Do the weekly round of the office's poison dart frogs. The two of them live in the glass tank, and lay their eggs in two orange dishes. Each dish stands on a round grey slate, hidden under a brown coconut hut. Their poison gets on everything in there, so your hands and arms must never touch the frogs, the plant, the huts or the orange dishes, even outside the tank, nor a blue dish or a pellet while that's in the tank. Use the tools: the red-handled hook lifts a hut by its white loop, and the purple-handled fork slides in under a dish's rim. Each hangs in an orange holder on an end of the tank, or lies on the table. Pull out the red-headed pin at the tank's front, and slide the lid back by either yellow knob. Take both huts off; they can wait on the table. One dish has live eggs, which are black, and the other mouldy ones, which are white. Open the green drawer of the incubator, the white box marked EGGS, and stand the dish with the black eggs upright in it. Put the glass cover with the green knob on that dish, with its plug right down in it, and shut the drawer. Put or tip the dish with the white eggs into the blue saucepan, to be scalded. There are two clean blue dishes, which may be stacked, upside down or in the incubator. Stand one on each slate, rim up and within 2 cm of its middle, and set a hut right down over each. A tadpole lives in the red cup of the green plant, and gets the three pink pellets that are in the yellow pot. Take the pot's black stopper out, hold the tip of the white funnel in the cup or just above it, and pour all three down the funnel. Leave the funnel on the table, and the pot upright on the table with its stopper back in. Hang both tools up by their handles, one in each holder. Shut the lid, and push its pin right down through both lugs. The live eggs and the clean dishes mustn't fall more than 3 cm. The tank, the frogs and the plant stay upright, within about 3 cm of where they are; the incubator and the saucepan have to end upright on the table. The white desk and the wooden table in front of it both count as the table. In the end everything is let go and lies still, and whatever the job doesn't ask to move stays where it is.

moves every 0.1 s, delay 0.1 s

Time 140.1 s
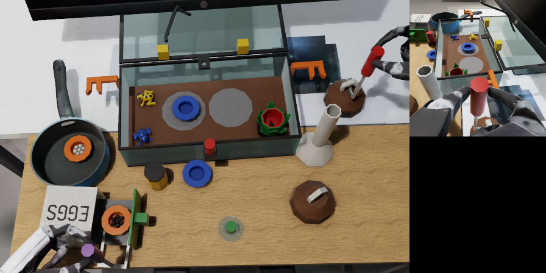C567 R571668357411543512511497599020e613638266 L451680276599513503497501600018e371644212

L499490499
L499481500
L499470500e497480494
L499464501e497476494
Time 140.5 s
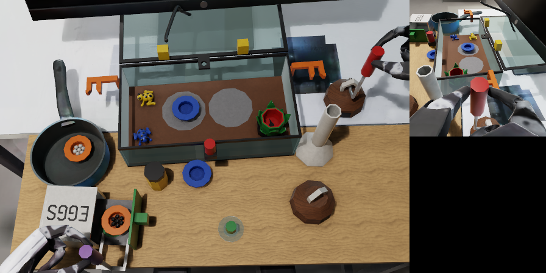C567 R571668357411543512511497599020e613638266 L451675276599513503496502600018e370641212

L500464498
L500467497
L500480499
L500492500
